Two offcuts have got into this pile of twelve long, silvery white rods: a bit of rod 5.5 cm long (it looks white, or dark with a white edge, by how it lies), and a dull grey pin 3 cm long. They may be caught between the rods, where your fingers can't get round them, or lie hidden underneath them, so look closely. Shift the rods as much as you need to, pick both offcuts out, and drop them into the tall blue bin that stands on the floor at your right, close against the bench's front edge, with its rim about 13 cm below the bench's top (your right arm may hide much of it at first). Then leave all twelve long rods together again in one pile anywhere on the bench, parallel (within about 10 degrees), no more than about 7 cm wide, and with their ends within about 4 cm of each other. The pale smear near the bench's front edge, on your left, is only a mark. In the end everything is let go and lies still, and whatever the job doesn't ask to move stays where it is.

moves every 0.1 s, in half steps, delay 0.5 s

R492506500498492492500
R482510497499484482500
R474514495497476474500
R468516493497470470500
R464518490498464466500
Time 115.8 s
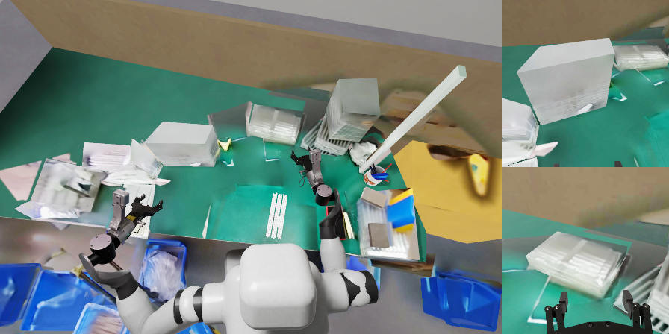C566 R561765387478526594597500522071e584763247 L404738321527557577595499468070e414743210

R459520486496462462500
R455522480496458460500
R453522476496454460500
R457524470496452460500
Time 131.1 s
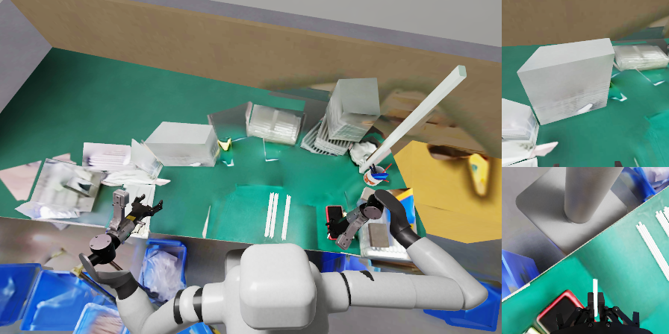C566 R588779288459588476426483565005e645692237 L404738321527557577595499468070e414743210

R597528392471456471496
R578530423477462477496e502482534
R559528443483466483496e504490536
R546526462489472487496
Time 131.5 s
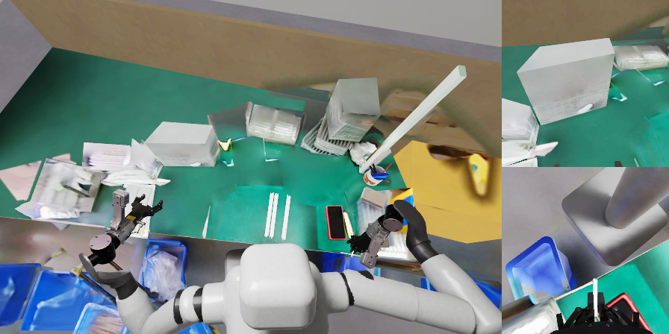C566 R606775271472590465417495555005e643683225 L404738321527557577595499468070e414743210

R533522471492478492496
R515512485496490496496
R500504492e499494512
Re499494512
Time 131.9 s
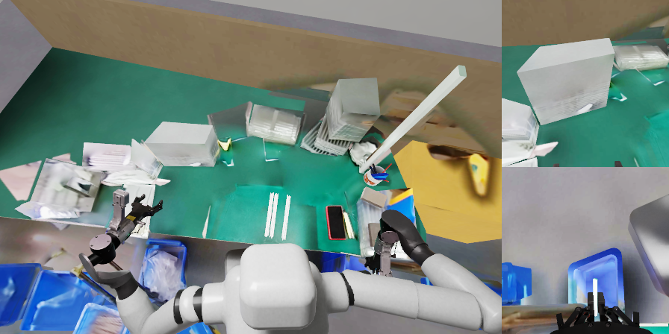C566 R629781249509583445406524522005e642675230 L404738321527557577595499468070e414743210

hold
hold
hold
hold
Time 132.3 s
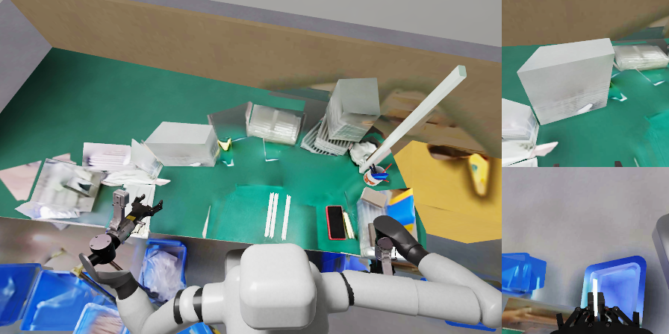C566 R635785245520580444405530509005e643675233 L404738321527557577595499468070e414743210

R500500500498500500526
R500498500500500500526
R502498500500500500521
R502498500500500500505e498492508
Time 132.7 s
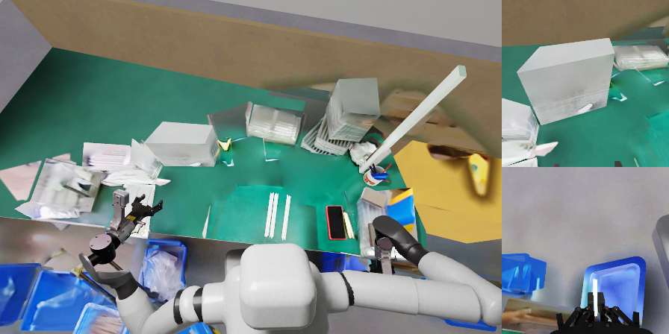C566 R635785244520580443405530509005e643674234 L404738321527557577595499468070e414743210

Re500494508
R504500496
hold
hold
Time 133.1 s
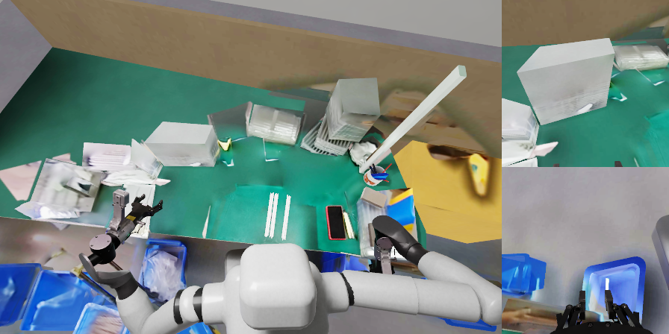C566 R634785244520580443405530509027e643674234 L404738321527557577595499468070e414743210

hold
hold
hold
hold
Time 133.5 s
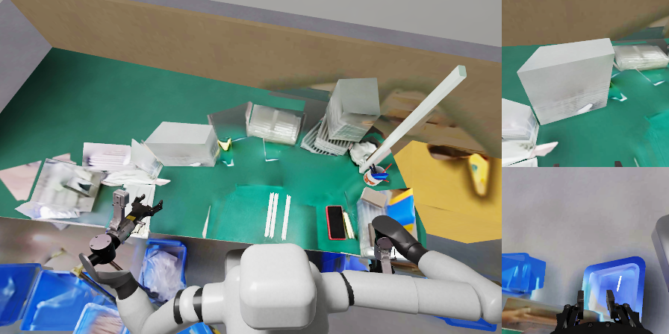C566 R634785245520580443405530509029e643673235 L404738321527557577595499468070e414743210

hold
R478500505502506506500
R456502510505514514500
R429502521509520520540
R415502528509524524540e498490510
R392502545513526531531e499496518
R382502551512528535512
R365502568514524539500
R356502586516522539500
